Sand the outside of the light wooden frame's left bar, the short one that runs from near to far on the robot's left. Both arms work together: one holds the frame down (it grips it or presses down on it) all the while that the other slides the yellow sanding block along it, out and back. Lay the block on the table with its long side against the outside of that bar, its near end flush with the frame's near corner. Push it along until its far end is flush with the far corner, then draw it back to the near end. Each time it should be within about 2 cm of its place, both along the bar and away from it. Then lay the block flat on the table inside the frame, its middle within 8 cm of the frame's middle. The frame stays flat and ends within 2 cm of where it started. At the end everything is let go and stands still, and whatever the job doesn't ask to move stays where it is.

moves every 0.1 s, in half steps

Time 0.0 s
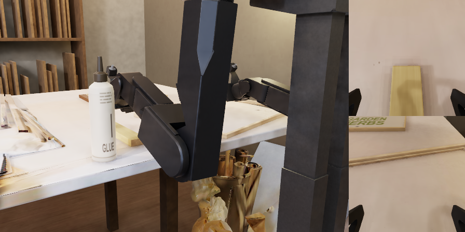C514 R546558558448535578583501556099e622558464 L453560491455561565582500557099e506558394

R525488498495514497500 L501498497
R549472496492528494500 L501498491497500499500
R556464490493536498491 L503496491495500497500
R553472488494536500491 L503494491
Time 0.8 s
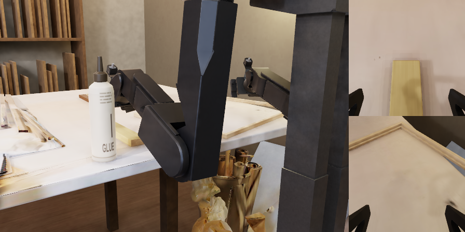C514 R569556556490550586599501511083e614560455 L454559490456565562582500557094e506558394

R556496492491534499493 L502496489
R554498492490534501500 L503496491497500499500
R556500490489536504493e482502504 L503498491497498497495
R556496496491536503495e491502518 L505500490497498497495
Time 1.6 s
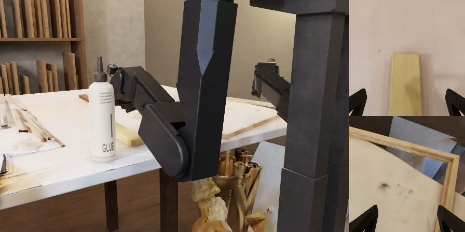C514 R594559551530566569591501459066e608560456 L456559488458568560582500557087e506558394

R551512502492530503493 L505508490
R554506505494528502500 L505510490497500499500
R542508500494524502500 L502514489
R533508504496520501500 L502514489
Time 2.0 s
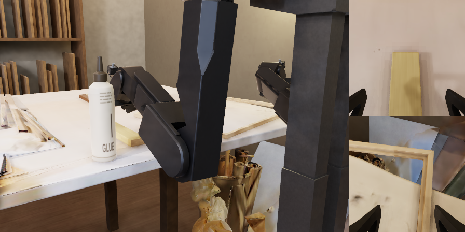C514 R603560551541569560583500444060e607560459 L456559488459569560582500557087e507558394

R522512501497514503500 L502514489
R516512499496512501500 L502514489
R512510498496510501500 L501514491
R508508499497510503500 L501514491
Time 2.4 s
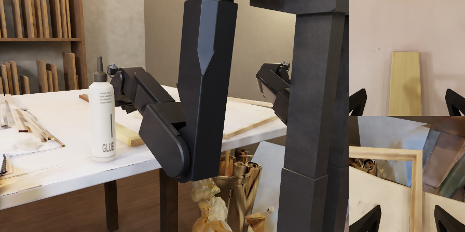C514 R607562550545570555578500437060e606560460 L456559487458568560582500557087e507558393

R508510499497508503500 L501514491
R511508501497508503500 L503516491
R510508499497508503500 L502516489
R504504501 L502516489495498497500
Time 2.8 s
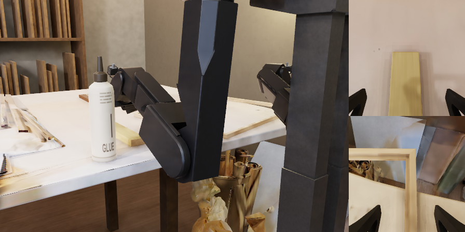C514 R609564550546572552575500434060e605560460 L456559487458568560582500557087e507558393

L501514489
L501514491
L502512493
L501508496
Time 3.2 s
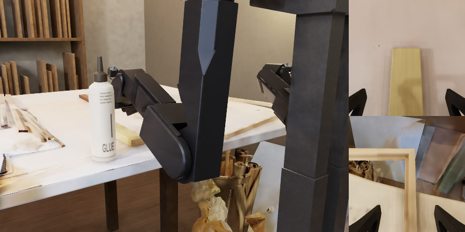C514 R609564550546572551574500433060e605560460 L456561487459569559582500558087e507558393

hold
hold
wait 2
R501512497 L500516500
R500524494 L502528499
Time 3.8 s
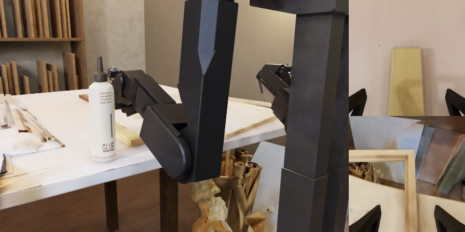C514 R610564550547571552574501432060e604560460 L456562487458569559582500558087e508558392

R499532490 L503536497
R498532488 L505532496
R501528489e528500490 L502522499
R497520492e529500499 L502514499
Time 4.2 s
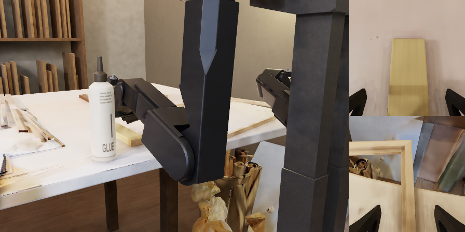C514 R609569548547573551573501431060e605560458 L456567486458570558581500558087e509558391

R499516498499494496500 L503512501
R508512504 L503514501
R509516503 L504518501
R507516502 L504518501
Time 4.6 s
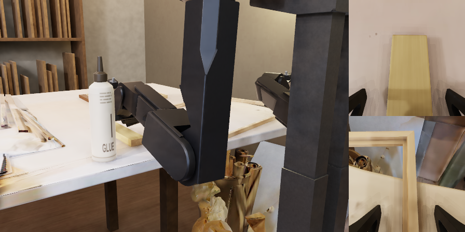C514 R608572548546572551573501432060e607560458 L456570486458570558581500558087e509558390

R509508503e535498511 L504508501
R508500504e537498515 L504502501
R511498507499496498494 L503498501500500500494
R508500504499496498494 L503498503502500499494
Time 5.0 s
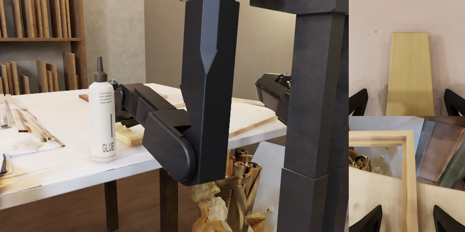C514 R609572548546573551574501432056e609560459 L456571486458570558581501558082e509558390

R507500502499496498488 L503496503502500499488
R507498502499498498488 L503498503501500497488
R503498503500500500488 L504498505502500499488
R501498502500500500488 L503496503502500499488
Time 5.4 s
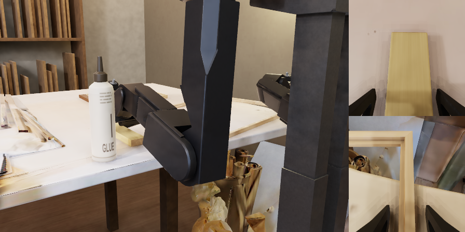C514 R610572548547572551574500433037e611560459 L456571486458570558581500558063e510558390

R499498503500500500488 L503498501502500499488
R499498503500500500488 L500498500500500500488
R500498500500500500488 L500500500500500500488
R500500500500500500488 L500498500500500500488
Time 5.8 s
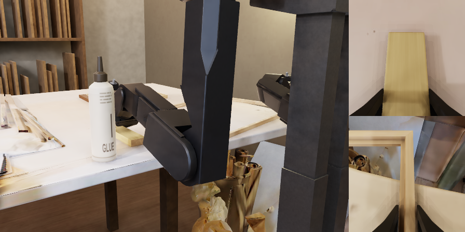C514 R609573548546573551574500433018e611560459 L456571486458570558581500558046e510558390

R501498502502500499489 L500500500500500500488
R501498502502500499490 L500498500500500500494
R500500500500500500494 L500500500500500500494
R500500500500500500494 L500500500500500500494
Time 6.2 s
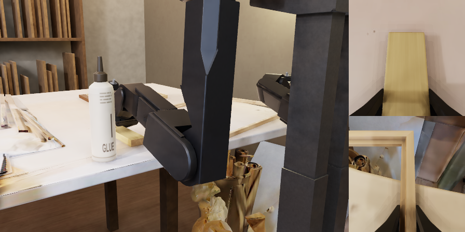C514 R609572548546572551574500433017e611560459 L456571486458570558581500558046e510558390

R500500500500500500494 L500500500500500500504
R500500500500500500504
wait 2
L500478500
R500502500 L500456500
L521450518503490501500
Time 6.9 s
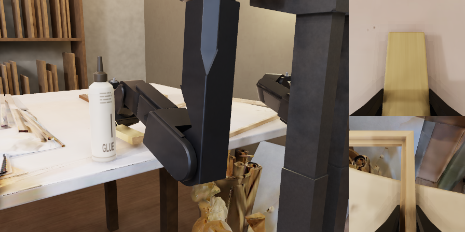C514 R609572548546572551574500433017e611560459 L457569484458573554580502560046e511559392

L542450538506480504500
L563460555508484499500
Re512498504 L571474542508490499500
Re513498506 L563482519505490503500e529502511
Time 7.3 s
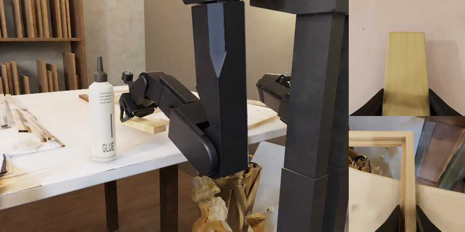C514 R609572548546572551574500433017e612560460 L467564490451571550571500570046e522560401

L573490509504490501500e525500498
R501502497 L558498508
R501502496 L556498502500498500500
R501502496 L560494497e520498489
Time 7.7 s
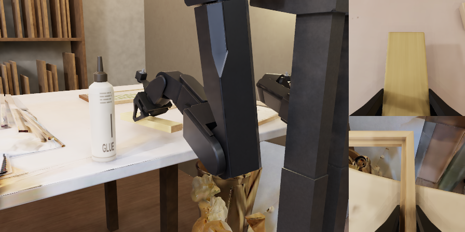C514 R609572549546572551574500433017e612560460 L478564491447570547567501574046e526560400

L588502498503498497500e521498482
L557500500
L551502494
L554502490e507498483
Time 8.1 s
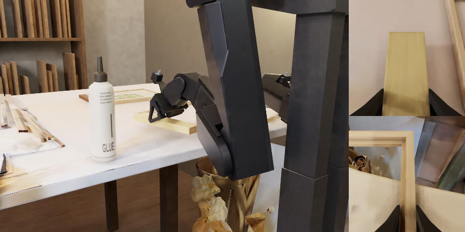C514 R609572548546572551574500433017e612560460 L490565489446570547566500575046e530560398

L571508493e505498484
L554504499501504502500
L533512491
L528518490e482500489
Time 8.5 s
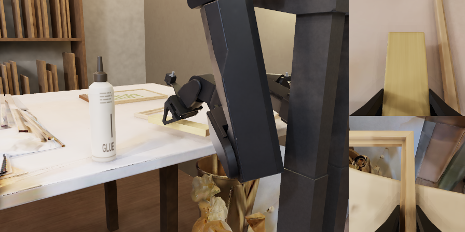C514 R609572548546572551574500433017e612560460 L500566488447570547565498576046e533559395

L531516498e470502498
L516508503497506505500
L499506504497502505500
L497504505e467502507
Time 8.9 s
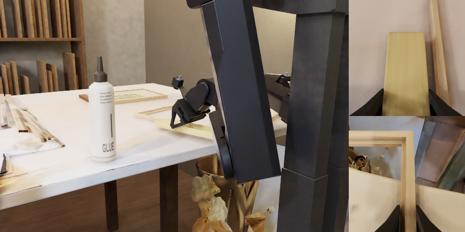C514 R609572548546572551574500433017e612560460 L505569488448572547565498576046e531559395

L500508506e461504509
L499504509500506506500
L498508507
L498510507
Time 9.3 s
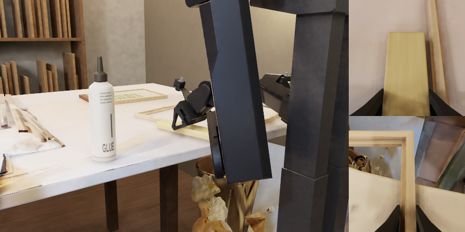C514 R609572548546572551574500433017e612560460 L506570489448571547566499575046e528560396

L498510507e467502509
L497504505e467502509
L494502506499504504500
L492502501
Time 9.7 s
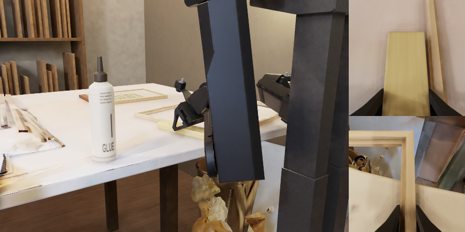C514 R609572548546572551574500433017e612560460 L506571489448571548566498575046e525560397

L494502502
L494504502
L494504502
L494504500
L496504499
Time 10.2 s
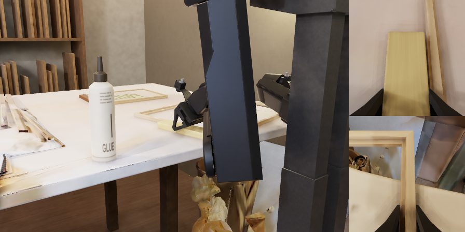C514 R609572548546572551574500433017e612560460 L506571490448571548566498575046e524560397

L495504497
L495502497
L497502499
L499502498
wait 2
L493496498
L484492497
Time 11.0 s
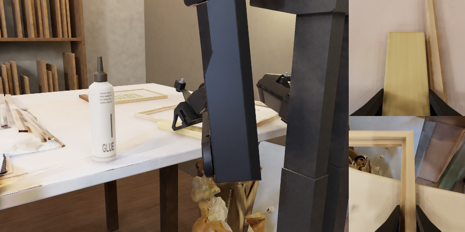C514 R609572548546572551574500433017e613560460 L506571490448571548567499574046e523560398

L468492513
L455492528
L448490539e446498541
L450492540e444496542
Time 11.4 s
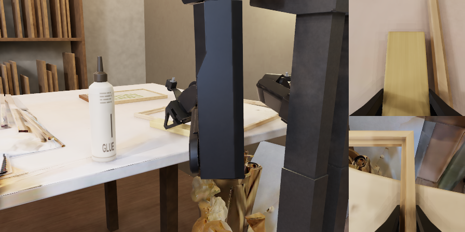C514 R609572548546572551574500433017e613560460 L498571495448571547567499574046e516560402

L453492541
L458492539
L458492539
L454492539
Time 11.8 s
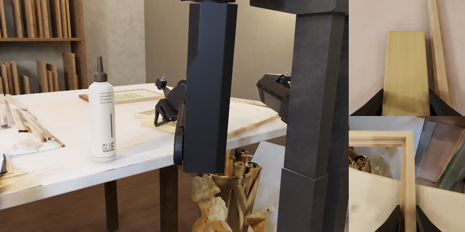C514 R609572548546572551574500433017e613560460 L490571502448571547567499574046e509559409

L454492539
L454492539
L455492541e462486536
L456492540e462486536
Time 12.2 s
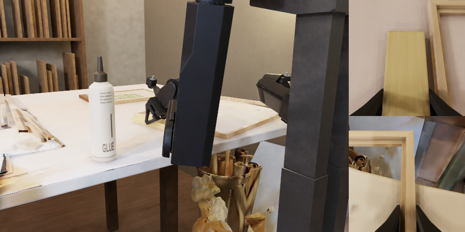C514 R609572548546572551574500433017e613560460 L482571510448571547567499574046e503557415

L470492525
L480494523
L482492527
L479492530
